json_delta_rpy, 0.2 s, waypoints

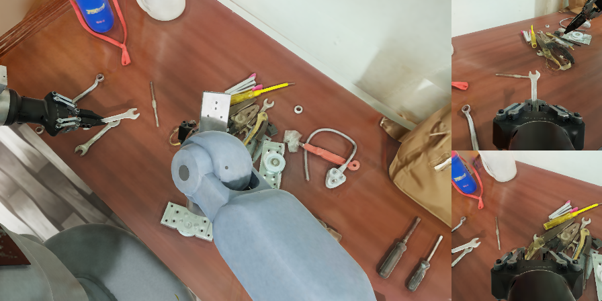R 439 57 110, 37 49 -79, 63 -75 -17, 29. L 310 249 66, 62 -36 -70, -52 -85 -1, 10. Camera 228 -202 751, 29 26 -92, 67 -74 0

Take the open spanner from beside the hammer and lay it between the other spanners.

{"right": {"position": {"x": 21.9, "y": 12.7, "z": -11.0}, "rotation": {"roll": -0.3, "pitch": 4.0, "yaw": -16.5}}, "left": {"position": {"x": -22.9, "y": 34.0, "z": -9.2}, "rotation": {"roll": -0.4, "pitch": 0.3, "yaw": 16.5}, "grip": 0.00}}
